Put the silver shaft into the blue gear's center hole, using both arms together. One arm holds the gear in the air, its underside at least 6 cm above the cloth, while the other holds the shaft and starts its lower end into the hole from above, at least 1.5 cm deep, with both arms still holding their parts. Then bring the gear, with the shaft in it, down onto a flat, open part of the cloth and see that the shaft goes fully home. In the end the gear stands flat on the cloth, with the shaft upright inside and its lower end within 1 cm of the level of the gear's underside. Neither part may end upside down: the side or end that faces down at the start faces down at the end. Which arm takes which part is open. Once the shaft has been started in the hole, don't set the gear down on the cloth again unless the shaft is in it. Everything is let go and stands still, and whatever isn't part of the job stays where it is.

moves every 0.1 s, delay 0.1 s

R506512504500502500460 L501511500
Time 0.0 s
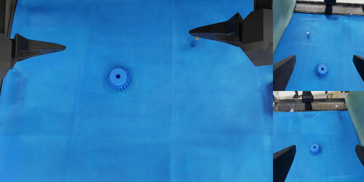C578 R516567298423563510511497599087 L470575297577564508508503400086

R512523508500504500460 L503522500500500498500
R520540514500506500471 L504539499500500496500
R526550518499508500492 L506548498500501495500
R529556520499509500509 L507554499500501495500
R528556520500509501500 L506552499500501495500
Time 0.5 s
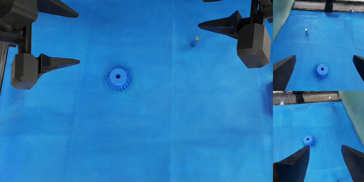C578 R525585305425563518520497598043 L471592297579560508508502400086

R527556520500509501500 L506551499500500495500
R526555520500509500500 L507551499500500495500
R525556519500509500500 L507552499500500495500
R525557519500509500500 L507553499500501495500
R522558518499509501500 L508553499500501495500
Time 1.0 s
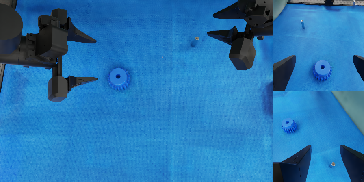C578 R539613315428563530536497593042 L474619297584554507508501400086

R520559518500509501500 L509552499500500495500
R514550514500507501500 L508543499500500496500
R508540511500505500500 L507535499500500496500
R502526507500503500500 L505522500
R500518504500503500500 L504514501
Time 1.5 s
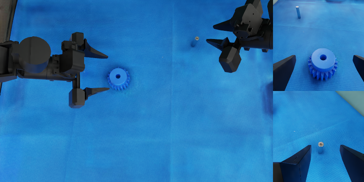C578 R546637322432563538548498588042 L477640296588548507507501400086

R499509502 L502506500
R500503500
hold
hold
hold
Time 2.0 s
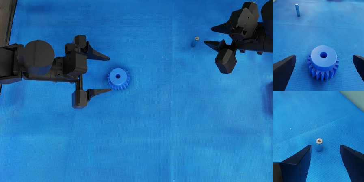C578 R546641323433563539549498587042 L478643296588547507507501400086

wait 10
R493503500 L505508500
R488507500500499500500 L510515500
R486511502 L514520501
R487516505500498500500 L515522501
R490515504 L513520500
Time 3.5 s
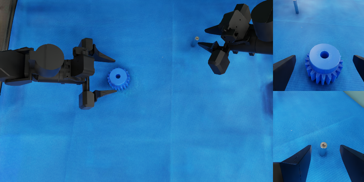C578 R542644323432563539548498588042 L482649296588547507507501400086

R493513503 L511516500
R495509502 L508510501
R497507502 L506506500
R498503501 L502504500
hold
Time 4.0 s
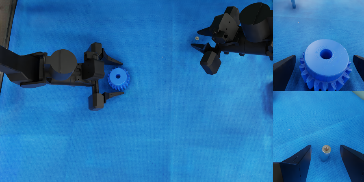C578 R539649325432562538547498588042 L486655296588547507507501400086

hold
hold
hold
R501500500500500500460 L500500500500501500460
R501500500500500500460 L500500500500501500460
R501501500500500500473 L499501500500500500460
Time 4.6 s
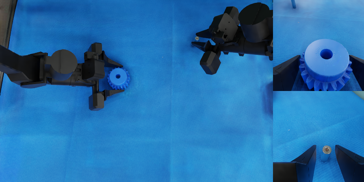C578 R538649325431563537547498588019 L486655297588547507507501400067

R500500500500500500491 L500500500500500500460
R499499500500500500491 L500500500500500500460
R500500500500500500491 L501499500500501500460
R499491499500498500491 L500496501
R499482499500497500491 L500495500
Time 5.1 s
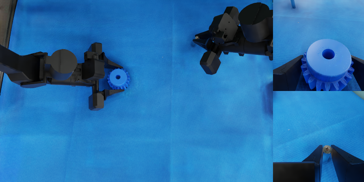C578 R538649325432563537547498588010 L486655296588547506507500400062

R494469497500495500491 L501489499
R489460495500493500491 L502484501500499499490
R479454489500492500491 L503482502
R471452485500491500491 L504481502
R462457480500491500491 L505480503500499500490
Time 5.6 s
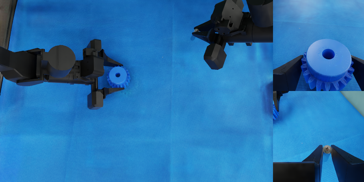C578 R532631321428563529536498593010 L486649297588548506507500400062

R458464479500491500491 L506480503
R453473476500491500491 L508480504
R450477475500491500491 L509481505500499499490
R448485474500491500491 L511483506
R447490473500491500491 L512484506
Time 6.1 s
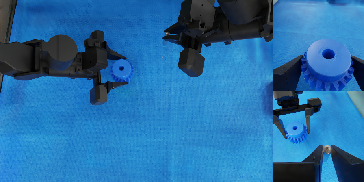C578 R510616309424563518521498598010 L490641299588548508509500400062

R456496478500493500491 L511486506501499499490
R464498482500494500491 L509490505
R476501489499496500491 L507493502
R484501492 L504496503
R493501496 L502498501
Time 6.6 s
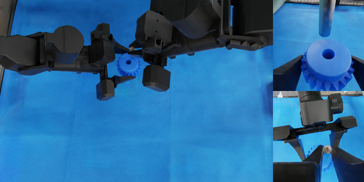C578 R492615300423563509511498599010 L494636301588547509510501401062

R498501499 L502498500
hold
hold
hold
hold
L500498499
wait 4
R499501500
R498503500
R498504499
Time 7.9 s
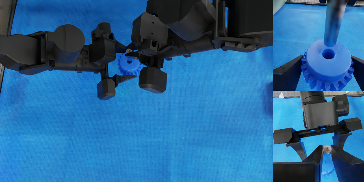C578 R490615300423563509510499599010 L495636301588547509510501401062

R499504500
R500504500
R500504500
R501506500
R501505500
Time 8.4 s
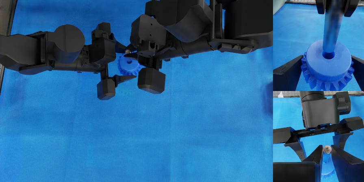C578 R490617300423563509510499599010 L495636301588547509510501401062

R500504500
R500503500
R501504500
R500503501
R499502501
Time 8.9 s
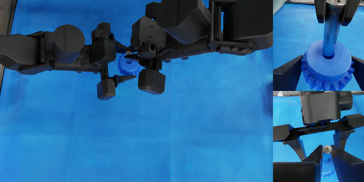C578 R490618300423563509510499599010 L495636301588547509510501401062

R498501500
R498502500
R499501499
R501502497
R503502499
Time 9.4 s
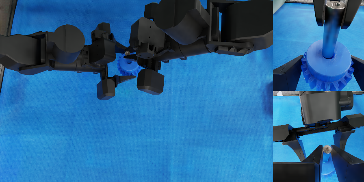C578 R489619300423563509510499599010 L495636301588547509510501401062

R503501500
R501502502
R499503502
R500504501
R500505500
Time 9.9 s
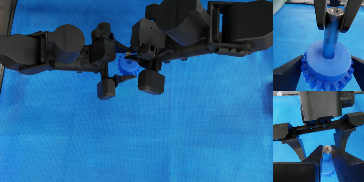C578 R490620300423563509511499599010 L495636301588547509510501401062

R500505500
R500505499
R500504499
R500504499
R500506500
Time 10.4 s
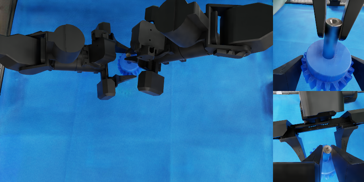C578 R490622300423563509511499599010 L495636301588547509510501401062

R500505501
R500505500
R500503500
R500502500
hold
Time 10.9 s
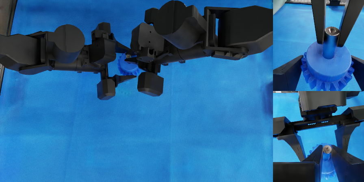C578 R489624300423563509511499599010 L495636301588547509510501401062

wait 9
R500507500 L500508500
R500515500 L500515501
R500526500 L501523500
R499531500 L501527500
R500531500 L500528499
R500529500 L500527500
